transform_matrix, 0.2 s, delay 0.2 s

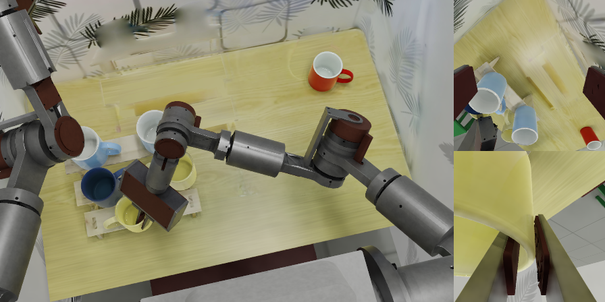R 267 200 135, -31 38 -87, -78 -63 0, 10. L 615 338 415, 0 -2 -100, 82 -57 1, 81. Camera 70 37 1311, 27 -6 -96, -21 -98 0
right matrix: 0.547 -0.779 -0.307 0.267 -0.681 -0.627 0.378 0.200 -0.487 0.002 -0.873 0.135; gripper: 0.010
left matrix: 0.575 0.818 -0.001 0.615 0.818 -0.574 -0.025 0.338 -0.021 0.013 -1.000 0.415; gripper: 0.081

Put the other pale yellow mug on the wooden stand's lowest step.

right matrix: 0.551 -0.776 -0.307 0.266 -0.676 -0.631 0.380 0.200 -0.489 -0.002 -0.872 0.133; gripper: 0.027
left matrix: 0.575 0.818 0.005 0.616 0.818 -0.574 -0.025 0.337 -0.017 0.019 -1.000 0.419; gripper: 0.082
